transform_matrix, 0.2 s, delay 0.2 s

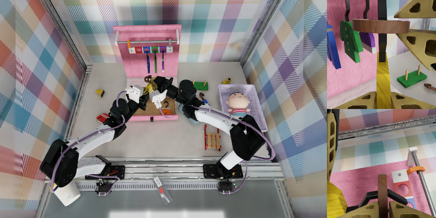R 352 50 321, 55 84 5, 10 -12 99, 6. L 338 83 269, 83 -56 0, -56 -83 1, 10. Camera -161 1 954, 50 0 -87, -1 -100 -1
right matrix: -0.830 0.101 0.548 0.352 0.536 -0.122 0.835 0.050 0.151 0.987 0.047 0.321; gripper: 0.006
left matrix: 0.006 -0.558 0.830 0.338 0.003 -0.830 -0.558 0.083 1.000 0.006 -0.003 0.269; gripper: 0.010

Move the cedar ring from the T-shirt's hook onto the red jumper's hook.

right matrix: -0.729 0.415 0.544 0.353 0.441 -0.322 0.838 0.049 0.523 0.851 0.051 0.326; gripper: 0.000
left gripper: 0.000
